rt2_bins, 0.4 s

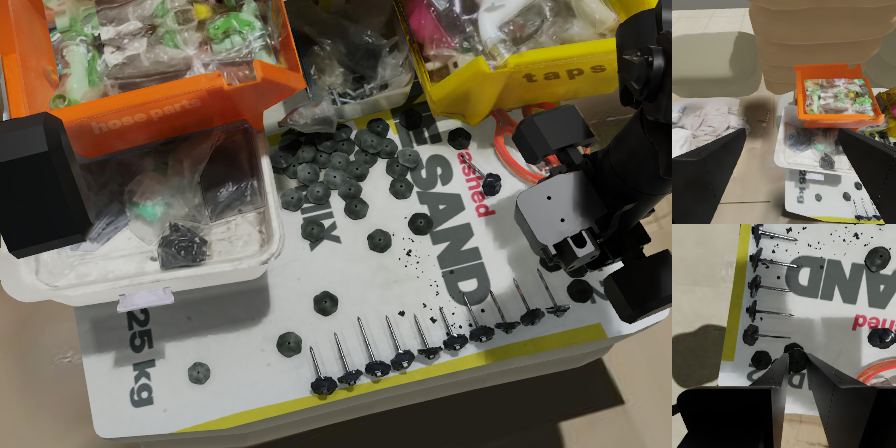R 267 -260 35, -7 22 -97, 99 10 -5, 13. L 349 165 328, 75 -1 -66, -3 -100 -2, 86. Camera 104 5 739, 33 -11 -94, -31 -95 0

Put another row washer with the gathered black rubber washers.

0 128 129 122 130 128 129 242 128 128 128 128 128 128 0
